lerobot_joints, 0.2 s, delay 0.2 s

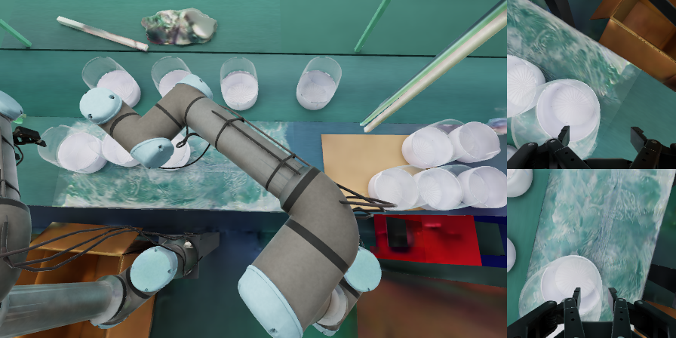R joints 139 -58 68 -100 -90 -53, 369 320 203, 0 0 -100, -98 -21 0, 44. L joints 129 -74 93 -109 -90 9, 374 776 197, 1 0 -100, -50 87 0, 88. Camera 140 8 910, 23 0 -97, 0 -100 0
{"right_j1.pos": 138.9, "right_j2.pos": -57.9, "right_j3.pos": 67.7, "right_j4.pos": -100.2, "right_j5.pos": -90.1, "right_j6.pos": -53.3, "right_grip.pos": 50, "left_j1.pos": 128.9, "left_j2.pos": -74.2, "left_j3.pos": 92.8, "left_j4.pos": -108.7, "left_j5.pos": -90.1, "left_j6.pos": 9.1, "left_grip.pos": 100}

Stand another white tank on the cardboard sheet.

{"right_j1.pos": 141.4, "right_j2.pos": -56.2, "right_j3.pos": 65.9, "right_j4.pos": -99.6, "right_j5.pos": -90.4, "right_j6.pos": -53.4, "right_grip.pos": 50, "left_j1.pos": 128.9, "left_j2.pos": -74.2, "left_j3.pos": 92.8, "left_j4.pos": -108.7, "left_j5.pos": -90.1, "left_j6.pos": 9.1, "left_grip.pos": 100}
